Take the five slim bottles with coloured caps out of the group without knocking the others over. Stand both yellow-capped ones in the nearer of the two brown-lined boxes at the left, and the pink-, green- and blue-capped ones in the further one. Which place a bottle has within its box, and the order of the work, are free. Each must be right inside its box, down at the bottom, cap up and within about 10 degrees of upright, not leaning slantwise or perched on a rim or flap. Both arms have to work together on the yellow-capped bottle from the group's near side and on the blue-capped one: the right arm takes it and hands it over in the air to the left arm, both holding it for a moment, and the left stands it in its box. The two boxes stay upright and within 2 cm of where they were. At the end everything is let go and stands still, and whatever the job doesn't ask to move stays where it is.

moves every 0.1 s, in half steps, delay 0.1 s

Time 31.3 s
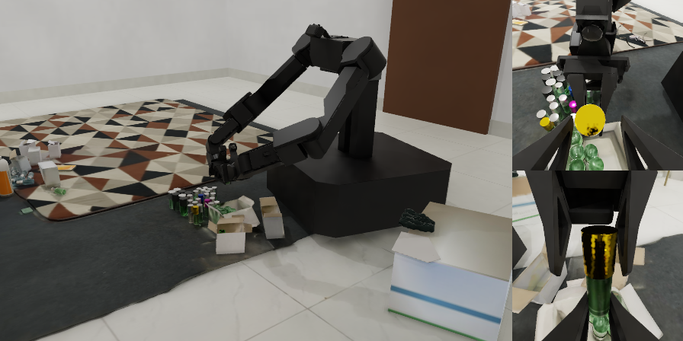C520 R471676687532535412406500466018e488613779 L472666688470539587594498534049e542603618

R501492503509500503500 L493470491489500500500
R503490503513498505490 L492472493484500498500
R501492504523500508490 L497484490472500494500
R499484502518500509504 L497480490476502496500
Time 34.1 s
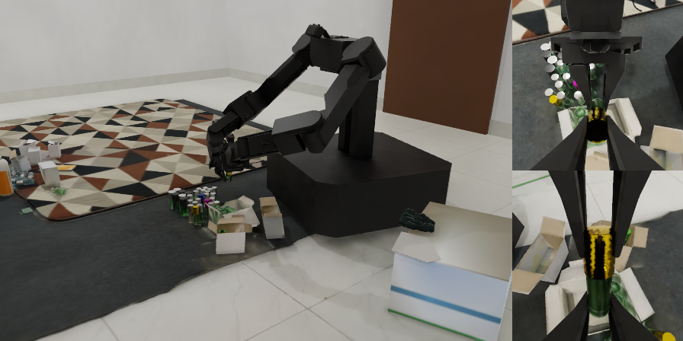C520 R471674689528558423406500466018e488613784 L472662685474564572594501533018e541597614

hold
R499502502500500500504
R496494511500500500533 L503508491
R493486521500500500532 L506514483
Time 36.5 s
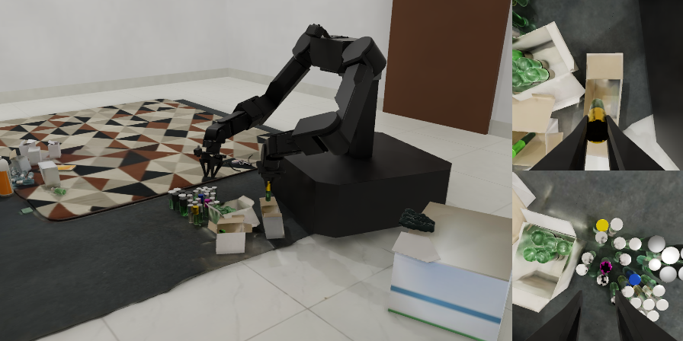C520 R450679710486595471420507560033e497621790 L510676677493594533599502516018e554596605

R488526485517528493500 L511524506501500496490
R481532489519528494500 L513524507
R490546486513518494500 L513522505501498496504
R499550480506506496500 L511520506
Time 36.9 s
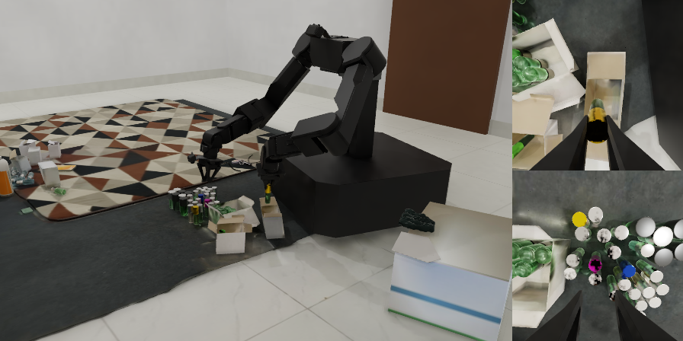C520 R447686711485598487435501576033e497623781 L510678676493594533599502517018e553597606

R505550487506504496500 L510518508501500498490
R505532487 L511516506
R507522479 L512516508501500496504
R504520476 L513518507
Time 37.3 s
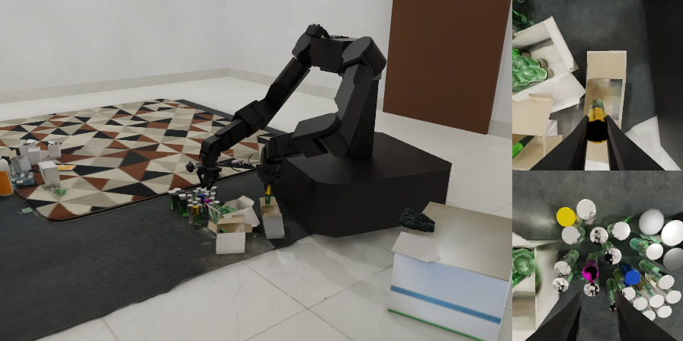C520 R446693712487599490438500578033e497623778 L510679676492594533599503517018e553597606

R508518477 L511516506499500496490
R508514477 L513516507
R506512477 L512516508501500496504
R507514475 L512516508
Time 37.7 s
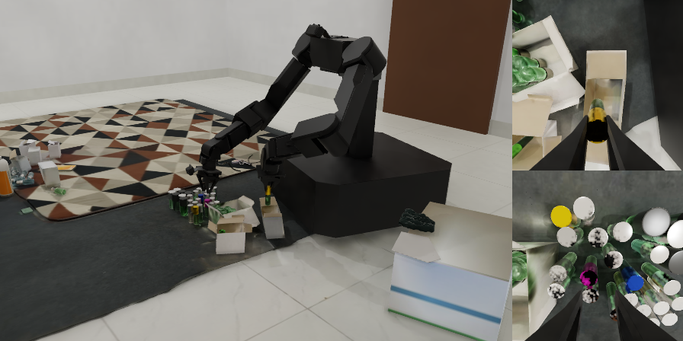C520 R446696712486599490438499578033e497623776 L510679677492594532599503516018e553597606

R507514475 L513518507501498496490
R507512475 L512516508
R506510477 L511516506501500496504
R505504474 L511514506
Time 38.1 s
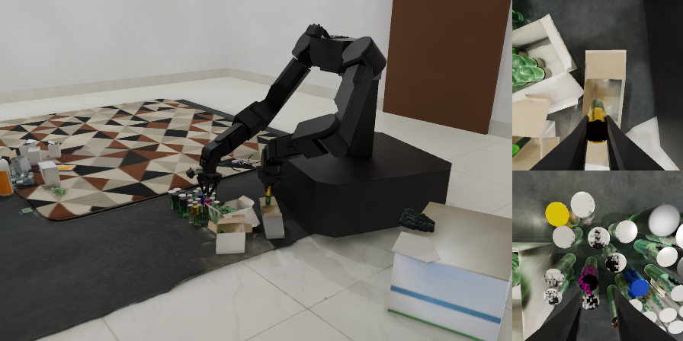C520 R447699712487599490438499578033e497624775 L510680677492594533599502517018e553598606

R505500474 L509514505501500496490
R506496472 L511512506
R505496474 L509512505499500497504
R508496473 L509508505
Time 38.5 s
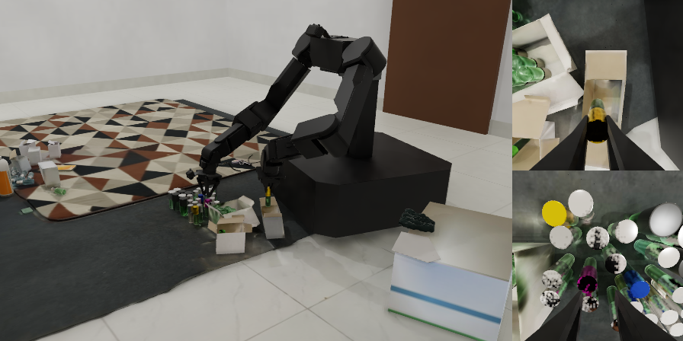C520 R447700712487599490438499578033e497624774 L510681677493594533599502517018e553598607

R505496480 L507506505501500498490
R501498492 L502502501
L500502500500500500504
hold
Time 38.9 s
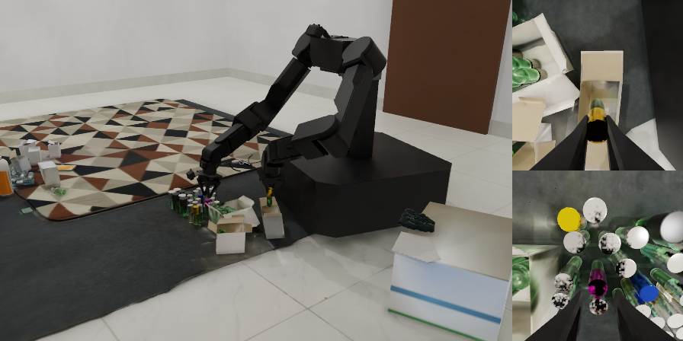C520 R447700709487599489437500578033e497624772 L511682677494594533599501517018e553599607

L500500500500500500490
hold
L500500500500500500504
hold
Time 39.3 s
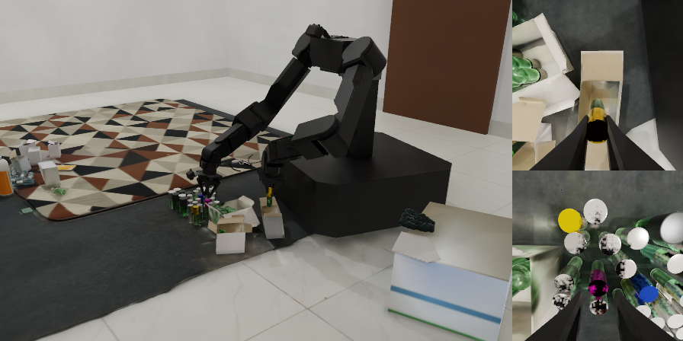C520 R447700709487599489437500577033e497624772 L511682677494594533599501517018e553599607

L500500500500500500490
R502508501 L499514497496500499490
R502514501 L499526496492498499504
R501520503 L501540498492498497500
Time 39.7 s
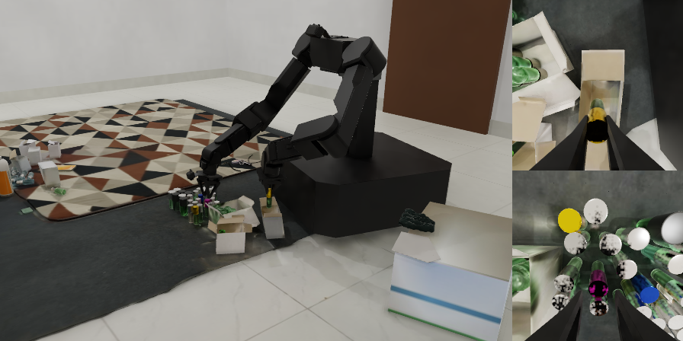C520 R447700709487599489437500577033e497624772 L510683677494595531599501517018e553600608

R501520504 L504544499497500497490
R499518504 L501548498
R497516501 L502548494496498499504
R498514499 L502548494
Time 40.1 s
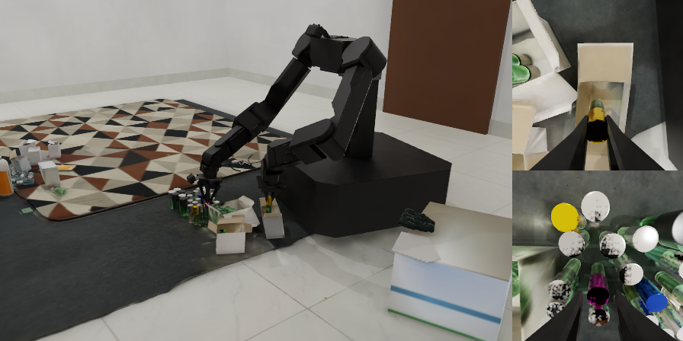C520 R447704709487599489436500577033e497624770 L511692677494596529599501517018e551603611

R500512500 L503546497499500497490
R500508500500500500477 L501546496
R500502500500500500477 L499546496498500499504
R498498499500500500490 L503538497
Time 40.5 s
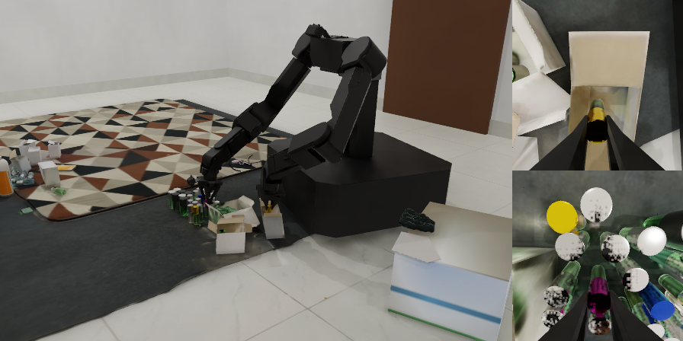C520 R447706709487599489436500577020e497624769 L510701677494596529599501517018e549607615

R499498497498500499493 L503528497500500500490
R505504504500502500493 L501520498
R511508510501502498493 L501516498498498499504
R513494505 L500508500
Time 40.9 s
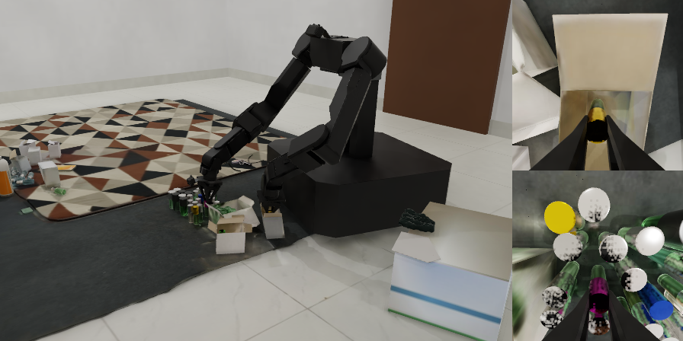C520 R447706709487599490437500578018e497624769 L511706677494596529599501517018e549609617

R510482501 L501502503500500500490
R504468501 L502502501500502500514
R497460509 L502502501500502500511
R496460518 L494494492500500500507
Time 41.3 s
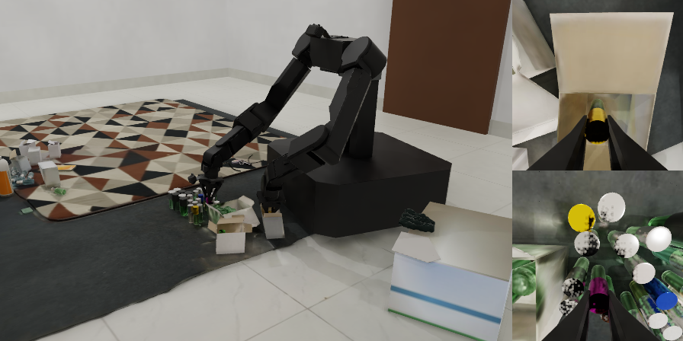C520 R449701707488599490436500577018e497624770 L511707678494596529599501517028e549610618

R498464516 L488486481497498501500
R490454511497500503490 L487474483
R480444508496500505490 L487464495
R480442508496502505504 L486452497502502505500
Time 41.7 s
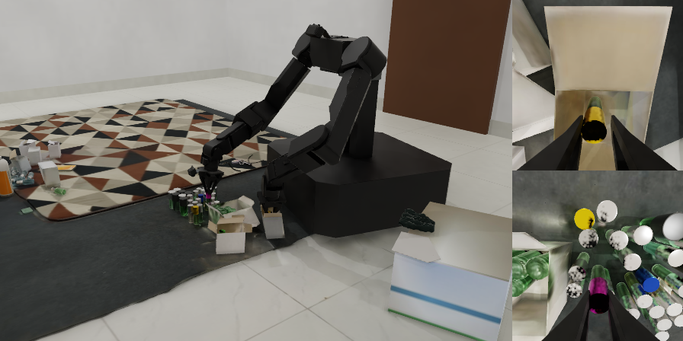C520 R449693707488599490436501577018e497623774 L512706676496596527598499517028e549609617

R482444508498502506500 L484442503504502506500
R487428506496498505490 L488428504505502504500
R492414504492496504490 L488416504504502506500
R501410496485486505504 L482398504504502506500
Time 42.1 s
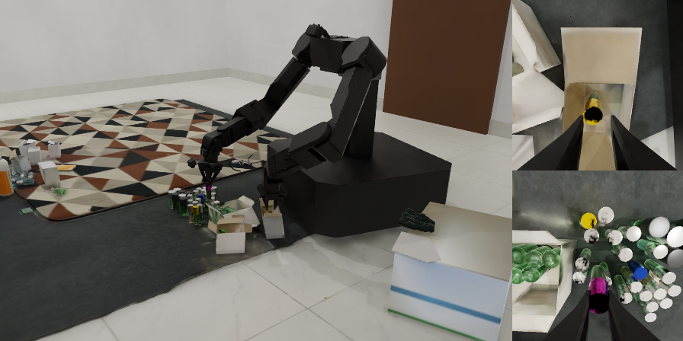C520 R449682707488599489435501576018e496622778 L512696677496596528599499517028e550604612

R513414488479474505500 L482386504507502505500
R517438489479472505490e486476550 L462396499515498512500
R515458495481476506490e486478544 L451412493523496513500
R509476505491480507490 L458436487518496509500
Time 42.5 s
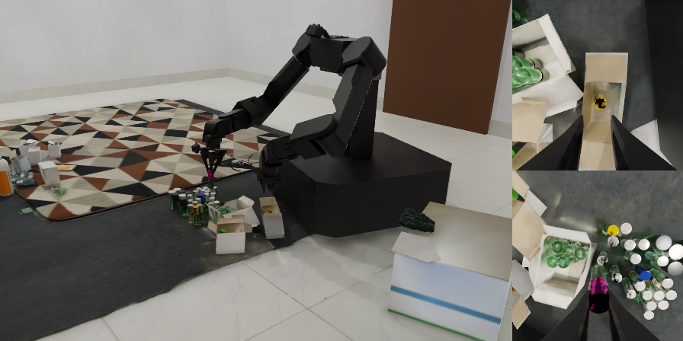C520 R453671702490596474423509563018e494620784 L509680678494593535598499518028e552598607

R520480499487478502504 L443444482522492510522
R527482490482470502500 L435446481530490511522
R513490505490484503490 L446468468514490509511
R514494507491486501490 L444468461512488508500
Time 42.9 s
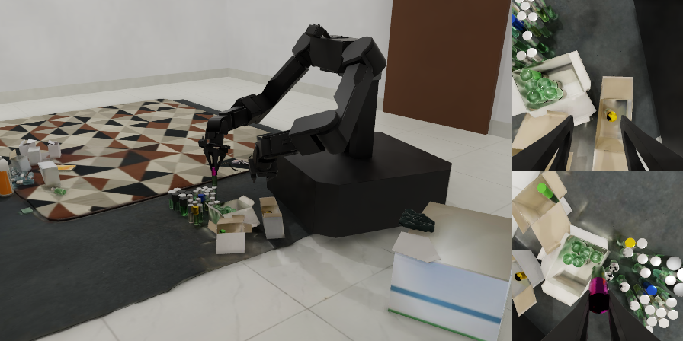C520 R457667698494593463413513547018e493618788 L501671678489584552598500521049e552594605

R523488495485476501490 L441454475524490509500
R516490503491482501490e494486523 L442458471516490508500
R515490505490482503504 L436458465516488510500
R518482498483474505500 L435450473526490509500
